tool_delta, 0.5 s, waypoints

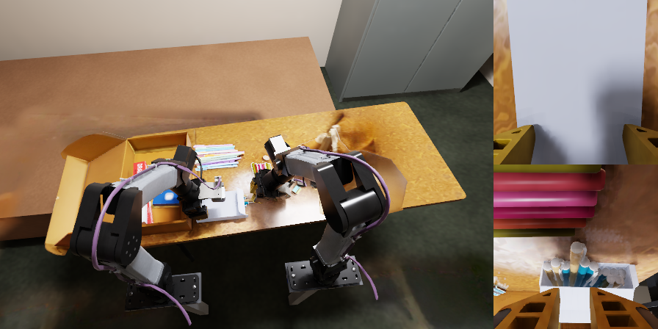R 6 807 390, -56 83 -7, 15 2 -99, 17. L -155 813 360, 31 95 2, 9 0 -100, 60. Camera 854, -2 85 53, 100 2 0

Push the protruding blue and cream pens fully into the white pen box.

R508500514497539503501 L497502502500499500501
